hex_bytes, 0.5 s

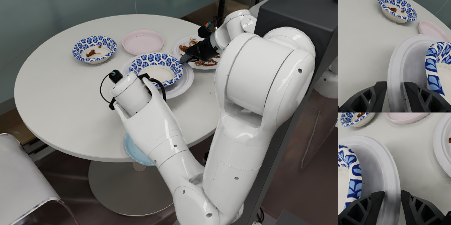R 54 659 898, -63 71 32, 73 41 54, 17. L -140 658 753, -22 60 77, 73 -42 53, 19. Camera 764, 0 71 70, 100 0 0

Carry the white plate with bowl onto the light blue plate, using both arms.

5E563C7798D2772713FFF65E64C50A8E78B1734FFF
